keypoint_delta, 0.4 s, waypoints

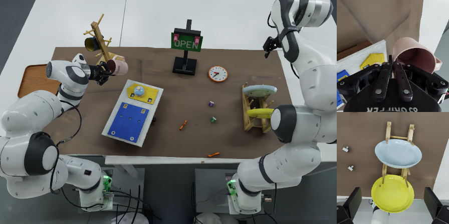R 502 775 672, -1 99 -16, 100 1 1, 88. L -315 940 701, 54 70 46, 24 -65 72, 5. Camera 1145, 0 90 44, 100 0 0

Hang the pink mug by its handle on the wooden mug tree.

L476525606507470521515468531
